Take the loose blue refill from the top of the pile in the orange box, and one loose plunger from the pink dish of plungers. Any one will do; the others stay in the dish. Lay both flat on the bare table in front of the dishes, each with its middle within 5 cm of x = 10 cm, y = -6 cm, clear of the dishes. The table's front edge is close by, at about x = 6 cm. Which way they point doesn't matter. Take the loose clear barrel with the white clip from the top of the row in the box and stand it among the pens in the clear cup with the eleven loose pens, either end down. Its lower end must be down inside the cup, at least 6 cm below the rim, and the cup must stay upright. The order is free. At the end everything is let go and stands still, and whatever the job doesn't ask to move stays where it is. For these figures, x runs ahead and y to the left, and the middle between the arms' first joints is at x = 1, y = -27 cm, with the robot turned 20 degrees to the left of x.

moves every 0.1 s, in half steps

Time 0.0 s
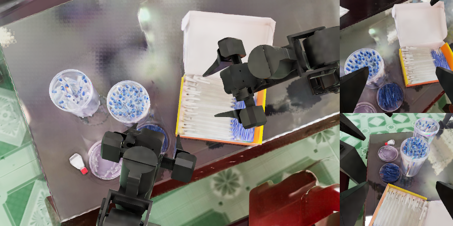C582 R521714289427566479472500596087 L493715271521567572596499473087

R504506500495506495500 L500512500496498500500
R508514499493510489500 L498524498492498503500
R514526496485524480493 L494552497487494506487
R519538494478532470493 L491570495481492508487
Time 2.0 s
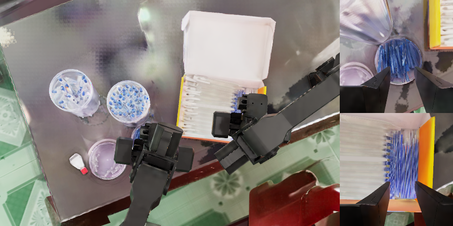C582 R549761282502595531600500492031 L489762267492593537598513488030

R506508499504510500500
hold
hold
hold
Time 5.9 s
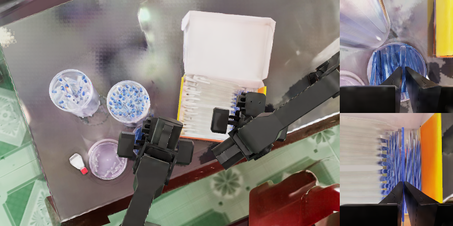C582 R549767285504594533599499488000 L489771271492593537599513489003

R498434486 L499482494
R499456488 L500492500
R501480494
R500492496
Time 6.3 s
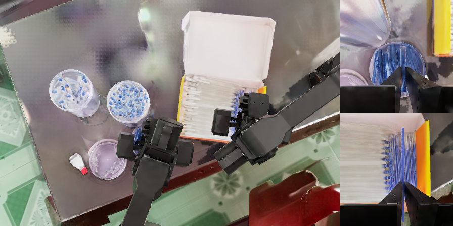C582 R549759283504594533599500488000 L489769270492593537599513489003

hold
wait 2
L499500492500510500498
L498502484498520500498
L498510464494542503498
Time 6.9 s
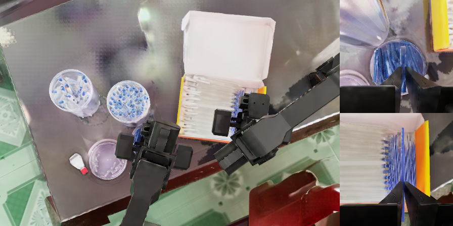C582 R549759283504594533599500488000 L488769268495593537597513480003

L500514450490560503498
L499516440492572503498
L500514437498574502498
L498518438502572500498
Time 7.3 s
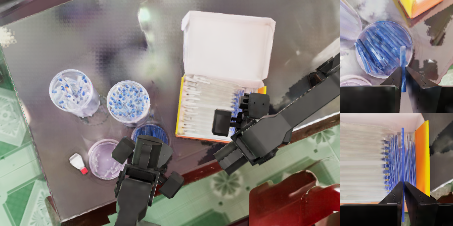C582 R549759283504594533599500488000 L488771257513594532577511437003

L501520439506570499498
L500532450506552499498
L501542456504536500498
L499546472502516500498
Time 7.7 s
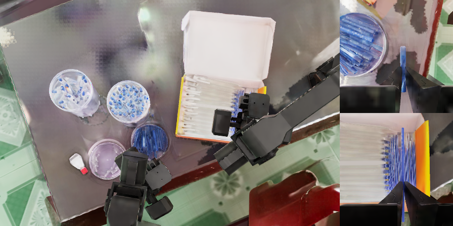C582 R549759283504594533599500488000 L488778247524593529553513416003

L500542484502506500498
L501530492
L500518496
R491502495498492500500 L500508498
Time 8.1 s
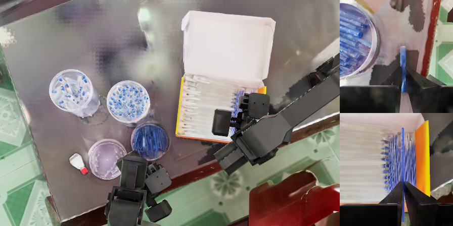C582 R549759282504594533599500488000 L488782246525592530552513415003

R483502492496484499500 L500504498
R464502482492468497500 L500502498498500500514
R451504476489454495500 L500500498498500500512
R436504470485442496500 L500480498500500500511
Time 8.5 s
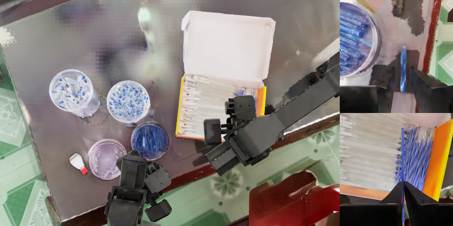C582 R543760280500596528600497508000 L488782246525592530552513416018

R431506466485436494500 L498462496
R429504464485432496500 L481436496503486496505
R429504464488432499500 L463418494509472493500
R429504466490432503500 L437412492514452486506
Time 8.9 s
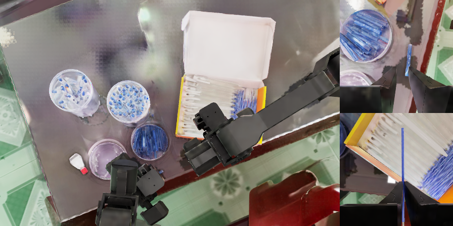C582 R529761273493598516586498552000 L485771246524591534560514421015

R429506466491430505500 L418412492520438483506
R429504464493430507500 L410412491522432483507
R429504464495432509500 L410412489524432483500
R429504464497430512500 L408414489526434483508
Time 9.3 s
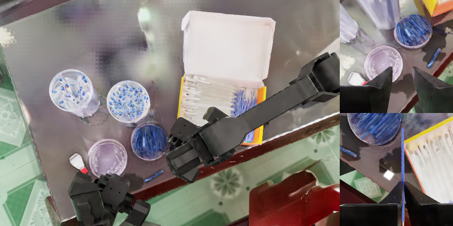C582 R515762266484599504552505585000 L468753244512582556589515458025

R429504464500430514500 L408414489528434482505
R429504464502430518500 L408412489528436484507
R429504466502432518500 L410412489531436486500
R429504466507432521500 L414416488531440488507
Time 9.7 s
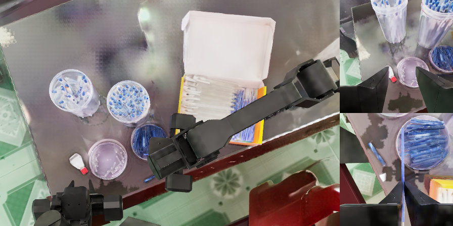C582 R499764258473596491499509600000 L447734243487567573599508511035

R429502466509432523500 L416420490531444488505
R434512468509440521500 L438440491523460491500
R436518472508448517500 L459458495515472494500
R448540474507466507500 L484482498506488497500
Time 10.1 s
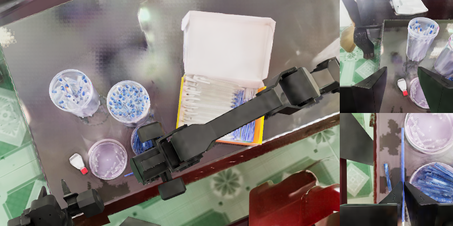C582 R486767252466593483460502591000 L436723242470557577593500537039

R457554477504480501500 L494494499
R468562484504492498500
R476562489503498496500
R485544494
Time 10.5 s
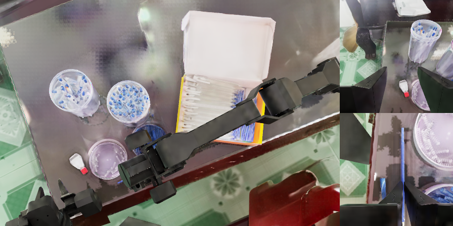C582 R481779249469594484454500589000 L435723241469557576593499538039

R492530497502500498500
R496518500
R496508500
R500504500
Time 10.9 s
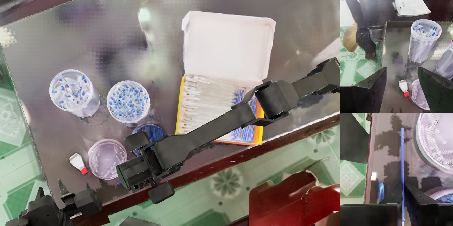C582 R480782249470594484454500589000 L435723241469557576593499538039

hold
R500500502500500500514
R500500502500500498511
R500500502500500498509
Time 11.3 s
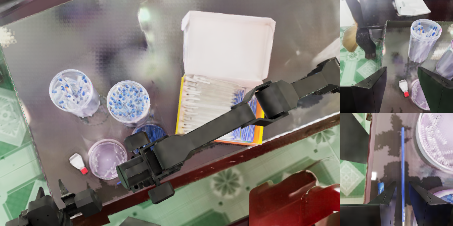C582 R480782249470594484454500589012 L435723241469557576593499538039

R500498500
hold
hold
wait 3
R500492500
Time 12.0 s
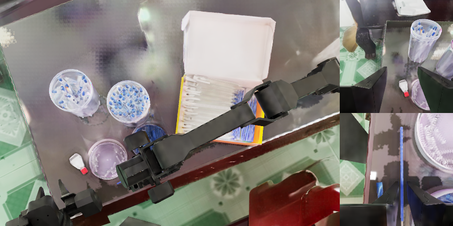C582 R480782249470594484454500589010 L435723241469557576593499538039

R502482500
R513456508
R526436513
R552430532502506498500
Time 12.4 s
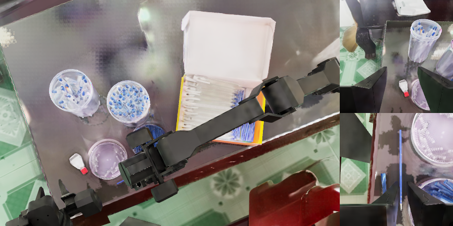C582 R484773251470594484454501589010 L435723241469557576593499538039

R572434546501512494500
R592450559501520490500
R599460566501524490500
R598470579503530488500
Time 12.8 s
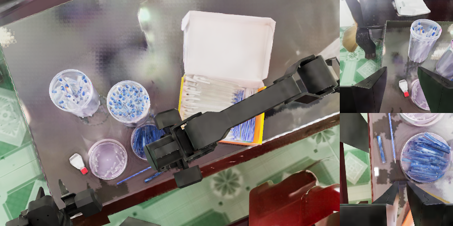C582 R502762263474596489467502594010 L435723241469557576593499538039

R593472583502532486500
R580474595502536486511
R571478604504540483511
R559482604504540483513
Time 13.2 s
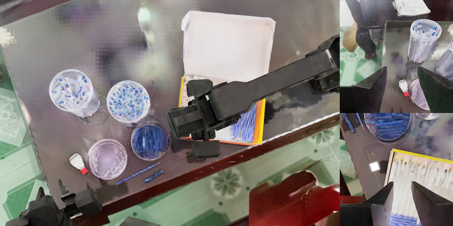C582 R517756282483598497493502600024 L435723241469557576593499538039

R552482598504538483507
R537488570503528488506
R524492545501518492500
R510496519500508498500
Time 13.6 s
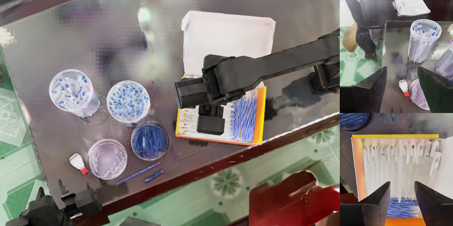C582 R523754295490599501510500599031 L435723241469557576593499538039

R505498505
hold
hold
hold
R502510498500500498500
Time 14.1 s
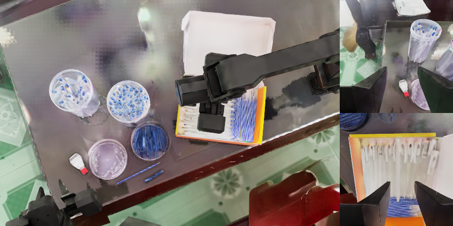C582 R523754295490599501511500599031 L435723241469557576593499538039

R506518497
R512540497499500492495
R516556496499500490495
R518564496499500488500
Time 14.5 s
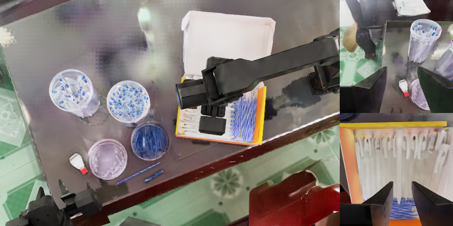C582 R526760295494600501511500599023 L435723241469557576593499538039

R518568496499500488500
R514558496499500490500
R512544499
R504530500
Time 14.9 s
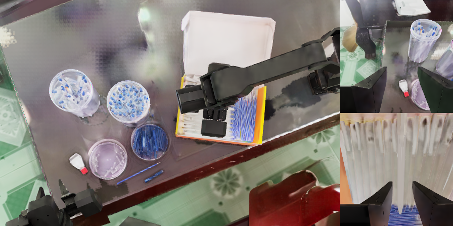C582 R529772294500600500511500599025 L435723241469557576593499538039

R502522500
R500512500
R500508500
R500504500
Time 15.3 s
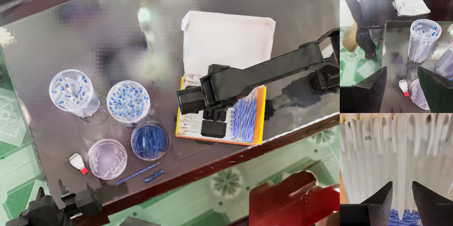C582 R529774294500600500511500599025 L435723241469557576593499538039

hold
R500500500500500498475
R502500500500500498475
R500500498500500500489
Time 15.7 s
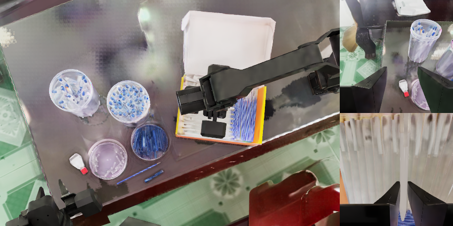C582 R529775294501600500511500599007 L435723241469557576593499538039

R500500500500500500494
R500502500500500500494
R500500500500500500494
R500496500
R500492500
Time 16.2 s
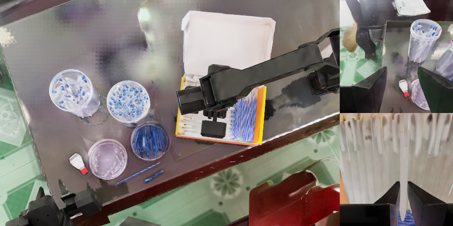C582 R529775294500600500511500599007 L435723241469557576593499538039

R502472500
R504454500
R504434500
R504426500
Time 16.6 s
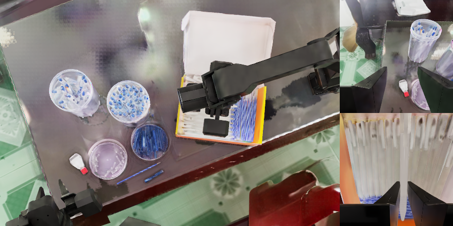C582 R530767294501600500511500599007 L435723241469557576593499538039

R502438500
R502458500
R502482500
R502496500
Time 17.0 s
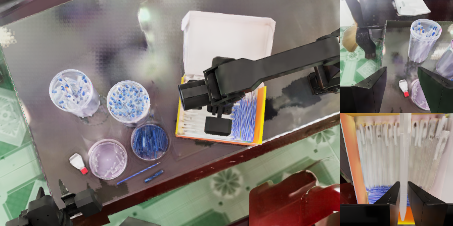C582 R530757294500600500511500599007 L435723241469557576593499538039

R500500500
hold
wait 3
R492492501499500506494
R486484502500498514494
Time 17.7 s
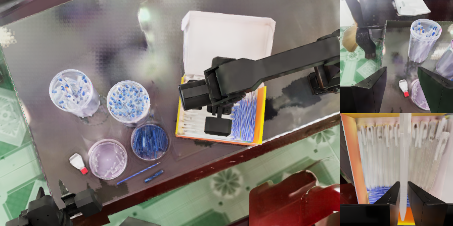C582 R530757293499600500511500599007 L435723241469557576593499538039

R472468501500496530494
R462454503501494542494
R448436504501494556494
R442424505502494564494
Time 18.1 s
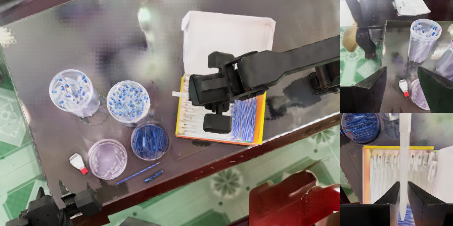C582 R520746294466594499507504600007 L435723241469557576593499538039

R432420504502494568494 L501496510
R428424505502494568494 L502490520500502498500
R420430506500494566494 L507480539496504499500
R412430507500494568494 L506474552494504497500
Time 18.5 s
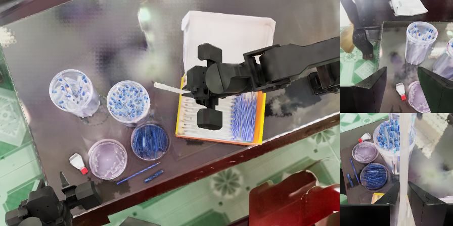C582 R505731295426568496500505600007 L436720247472559576594499535039

R402442508502496562494 L511468569494504497500
R396456509501496556494 L510464577492504497500
R388472508502496546494 L514460583492506497500
R384484508501496538494 L512458579492506497500
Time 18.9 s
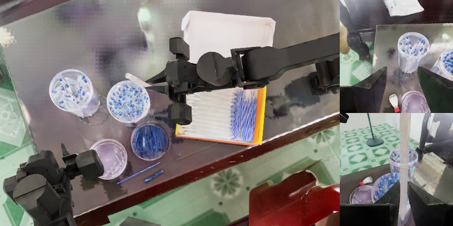C582 R486724296408539494496504600007 L438714260475563573595500533039

R378490507500496534494 L514460581491508495495
R376496507500496532494 L512460579491506495495
R376498507502498530494 L512460579492506497500
R378496507502498530494 L512462579492506497500
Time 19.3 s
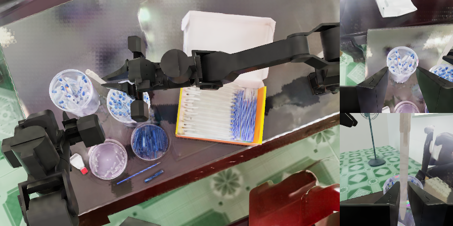C582 R461724298402518492493503600007 L440706277480568570596499528035

R394496505503498526494 L511466573492506497495
R408498505503498524494 L512468565492506497500
R436500506502500516494 L508476545496504497500
R460500503501498510494 L503488528496502499500
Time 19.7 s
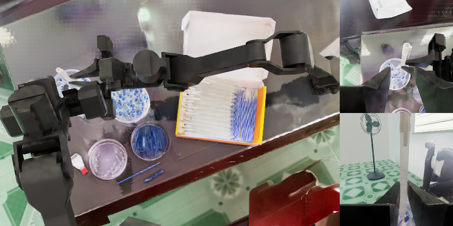C582 R441724299400501492492501600007 L443700290485572567597499524030

R482500500 L501496512
R494500499
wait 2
R500504500
hold
L497504508
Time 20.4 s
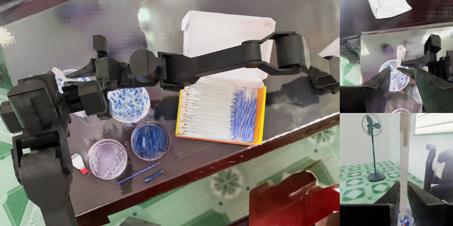C582 R440724299400500491491500600007 L443700291485573567597499523030

L496504515
L491510527
L489514538
L491518539
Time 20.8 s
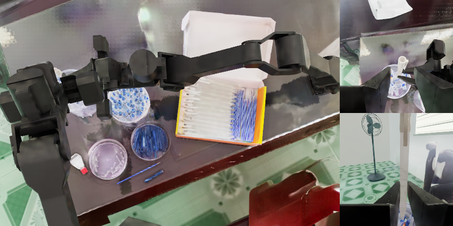C582 R440724299400500491491500600007 L441702297485573567597499524030

L492520535
L495514521
L496508513
L499504504500500500471
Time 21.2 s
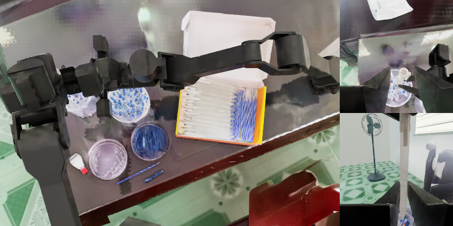C582 R440724299400500491491500600007 L440705301485573567597499524022

L500502502500502500471
L500502500500500500486
L500498500502500500494
L500500500500500500494
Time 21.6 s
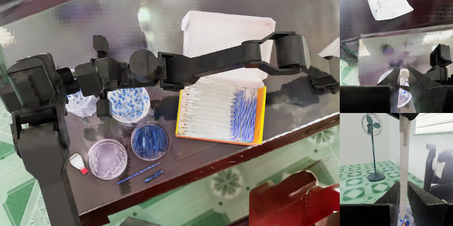C582 R440724299400500491491500600007 L439705302484573567597499524007

L502500498500500500494
hold
hold
hold
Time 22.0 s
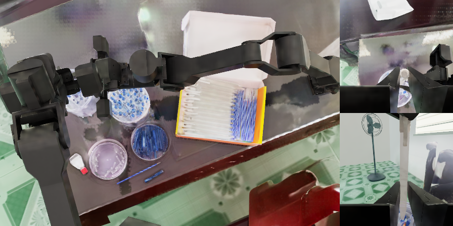C582 R440724299400500491491500600007 L439705301484573567597499524007

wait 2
R502500500500500500515
R502500500500500500515
R512502501500500500513
R520500502
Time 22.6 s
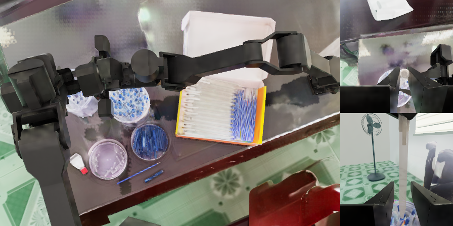C582 R441724299400500491491500600020 L440705301484573567597499524007

R555502505
R584502508
R612502508 L499502506
R624500509 L496500513502500502494
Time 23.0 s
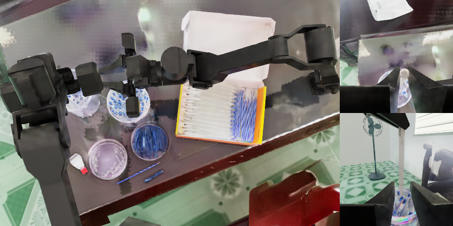C582 R459723300400500491491500600020 L440705302484573567597499524007

R626500511 L495508521
R620498509 L495516525502502500494
R588498507 L495534521
R559498505 L496548513498500500494
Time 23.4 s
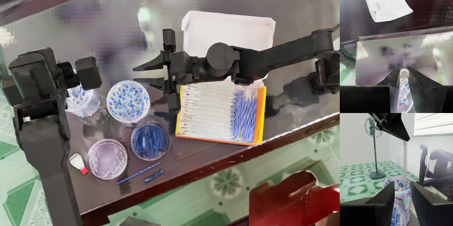C582 R480722302400499491491500600020 L439710306485572568597498523007

R528498501 L499562508
R510500501 L499568504
L498572502
L500574502
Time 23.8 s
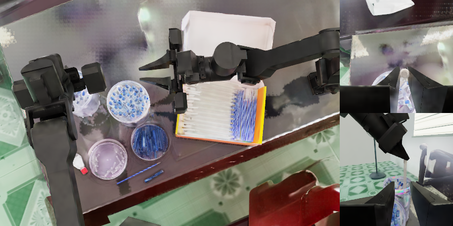C582 R482721303400499491491500600020 L439724306485573567597499523007

L500576502
L499574504
L498572502
L500570502
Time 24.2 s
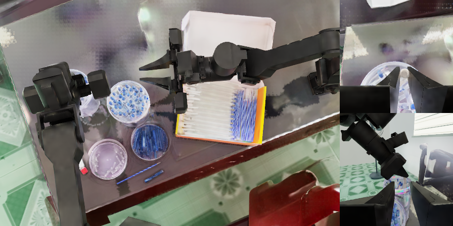C582 R482722303400499491491500600020 L439739306485572567597499523007

L500556502
L500544502
L498528500
L498518500
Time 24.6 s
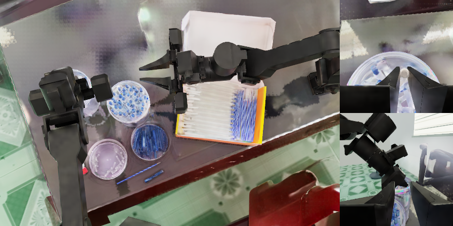C582 R482722303400499491491500600020 L439746306485572567597499523007

L500506500
L500504500
hold
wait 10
L500500500498500498514
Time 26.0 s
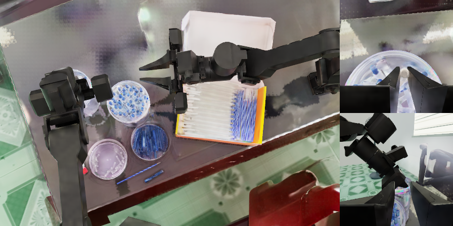C582 R482722303400499491491500600020 L439747306485573567597499523008

L500498500498500500509
L502488498500500500508
L501484494500500500494
L505460477500500500505
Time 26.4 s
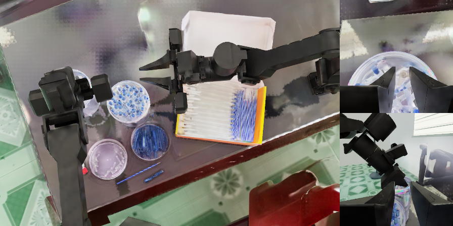C582 R482722303400499491491500600020 L439744305485573567597499523016

L511442460
L515424438
L518420421
L516440434
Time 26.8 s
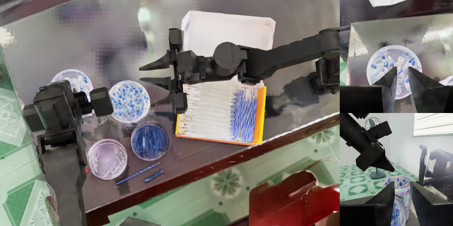C582 R482722303400499491491500600020 L441731295485572567597499523014

L512458454
L507482479
L501492492
hold
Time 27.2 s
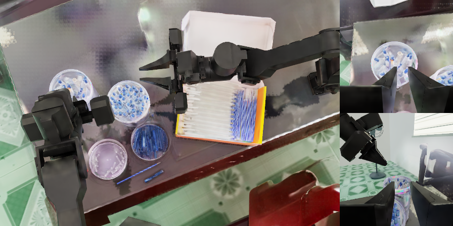C582 R482722303400499491491500600020 L443726290485573567597499523014

hold
hold
hold
hold
